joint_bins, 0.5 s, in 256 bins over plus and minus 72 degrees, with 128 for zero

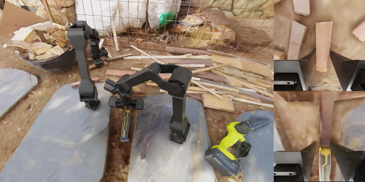R joints 82 106 58 -41 6 66, 60 53 26, 10 0 -100, 27 -96 2, 40. L joints 27 123 81 -52 -4 70, 325 423 16, -9 4 -100, -69 -72 3, 38. Camera -266 -126 690, 56 21 -80, 37 -93 2

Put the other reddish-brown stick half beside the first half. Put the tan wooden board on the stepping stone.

128 123 132 119 128 128 117 128 124 131 121 128 128 118
